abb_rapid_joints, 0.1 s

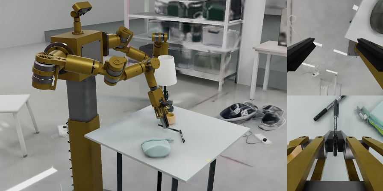R joints -15 102 30 -37 37 88 75, 521 -33 54, 34 -3 -94, -28 -96 -8, 7. L joints 35 49 -62 -113 -77 136 -70, 340 495 104, -4 2 -100, 2 -100 -2, 91. Camera 984 -1677 862, -32 88 -34, 94 34 0
T_ROB_R: MoveAbsJ [-15.1,101.9,29.6,-37.5,36.6,88.5,75.0], vmax, fine, tool0;
T_ROB_R: g_MoveTo 7.0;
T_ROB_L: MoveAbsJ [34.6,49.1,-62.3,-113.2,-77.5,136.1,-69.8], vmax, fine, tool0;
T_ROB_L: g_MoveTo 91.0;

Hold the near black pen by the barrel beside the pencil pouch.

T_ROB_R: MoveAbsJ [-15.2,101.6,29.5,-38.4,37.0,88.6,74.5], vmax, fine, tool0;
T_ROB_R: g_MoveTo 0.0;
T_ROB_L: MoveAbsJ [34.4,49.4,-62.0,-113.0,-77.4,136.1,-70.1], vmax, fine, tool0;
